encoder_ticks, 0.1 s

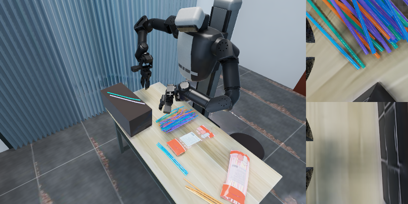R joints -67 -81 95 -133 -132 28 -60, 269 -266 127, 12 0 -99, 1 -100 0, 39. L joints -38 41 -77 -124 150 -36 69, 276 3 83, -4 -33 -94, 77 -62 18, 21. Camera 892 769 997, -43 -63 -65, -83 56 0
1288,1125,3127,540,544,2365,1363,39,1618,2509,1177,635,3759,1634,2832,21

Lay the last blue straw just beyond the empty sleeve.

1288,1125,3127,540,544,2365,1363,40,1526,2447,1040,664,3721,1696,2857,21
